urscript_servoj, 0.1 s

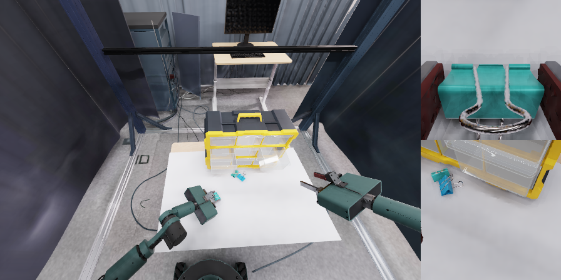R joints 105 -58 69 140 21 -72 -166, 470 -359 270, 68 36 -64, 47 -88 0, 62. L joints -89 -105 141 -92 15 41 12, 489 -25 23, 44 -63 -63, -82 -57 -1, 40. Base. Camera 261 -2 754, 63 0 -78, 0 -100 0
servoj([1.8352, -1.0200, 1.2014, 2.4376, 0.3622, -1.2535, -2.8917]) # right
rq_move(71) # right
servoj([-1.5576, -1.8248, 2.4568, -1.6074, 0.2531, 0.7184, 0.2075]) # left
rq_move(135) # left
set_base([0.000, 0.000, 0.0000])

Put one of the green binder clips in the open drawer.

rq_move(72) # right
servoj([-1.5550, -1.8235, 2.4644, -1.6463, 0.2554, 0.7641, 0.2055]) # left
rq_move(161) # left
set_base([0.000, 0.000, -0.0005])
